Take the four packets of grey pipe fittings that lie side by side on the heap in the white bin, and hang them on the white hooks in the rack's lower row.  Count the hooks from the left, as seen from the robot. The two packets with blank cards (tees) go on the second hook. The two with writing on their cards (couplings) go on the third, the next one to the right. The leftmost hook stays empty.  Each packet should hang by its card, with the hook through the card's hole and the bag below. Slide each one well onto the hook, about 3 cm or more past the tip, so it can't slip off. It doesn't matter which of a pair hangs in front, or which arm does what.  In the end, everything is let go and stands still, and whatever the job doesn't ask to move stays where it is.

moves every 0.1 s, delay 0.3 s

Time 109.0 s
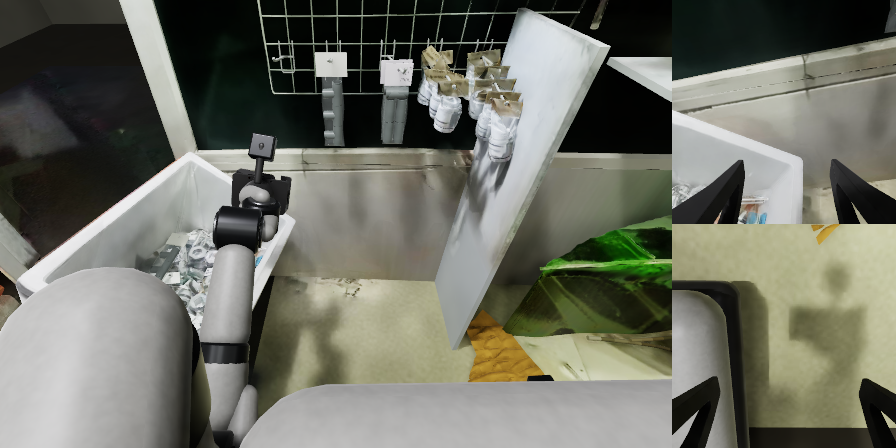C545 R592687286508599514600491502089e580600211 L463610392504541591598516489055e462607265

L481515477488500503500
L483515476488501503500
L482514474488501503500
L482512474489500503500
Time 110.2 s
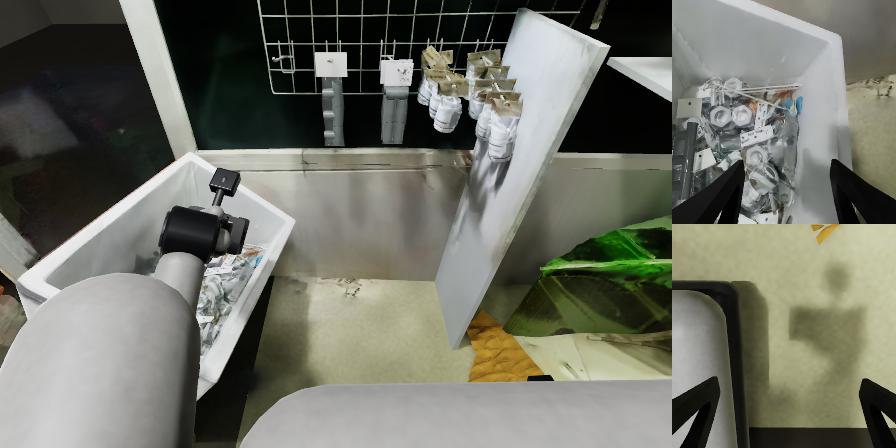C545 R592687286508599514600491502089e580600211 L443624369494574567596522485055e446602258

L498504494497501500500e489494499
L493503494497500501500
L495502494497500501500
L498502496
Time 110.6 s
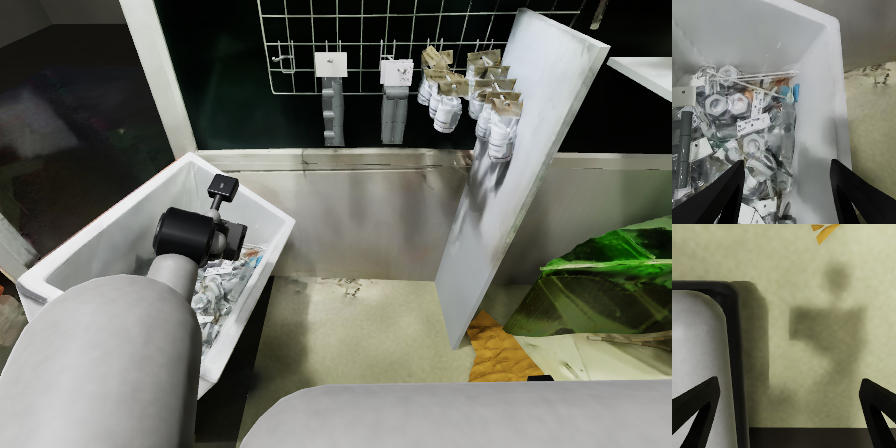C545 R592687286508599514600491502089e580600211 L442626366495577564596521483055e443601257

L501501498
hold
hold
hold
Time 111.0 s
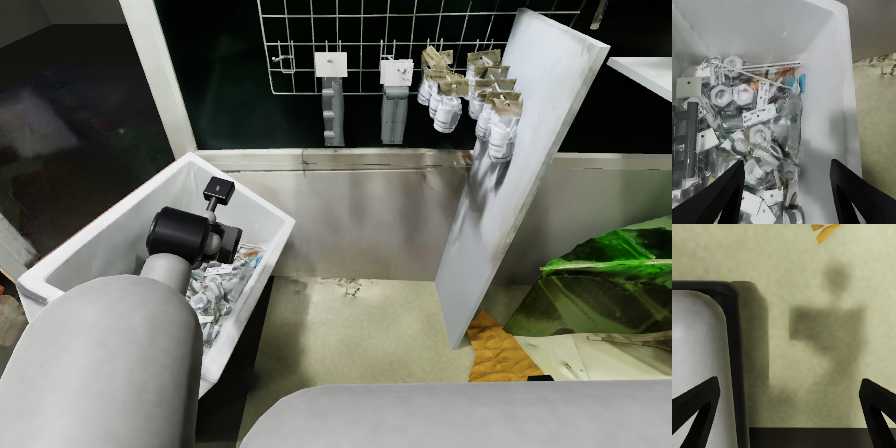C545 R592687286508599514600491502089e580600211 L440626364493578562596522483055e441600257

hold
B504503500
B508505500
B512508500
B515510500
B515510500
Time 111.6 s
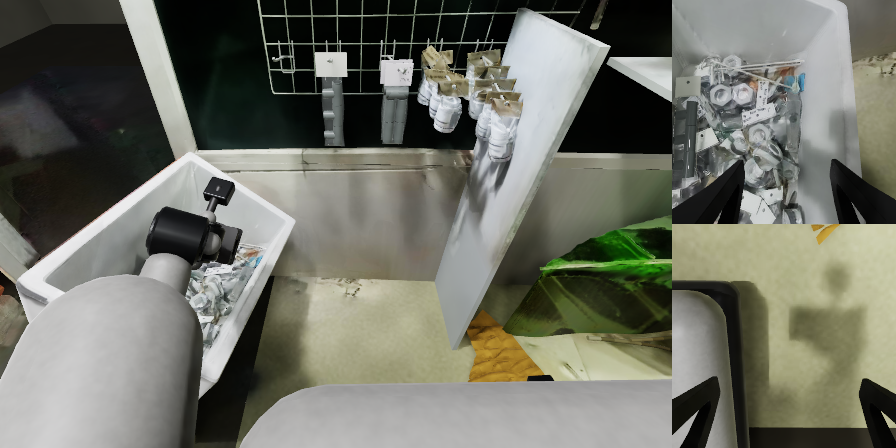C545 R592687286508599514600491502089e580600211 L440626364493578562596522483055e441600257

B515510500
B515510500
B515510500
B516511500
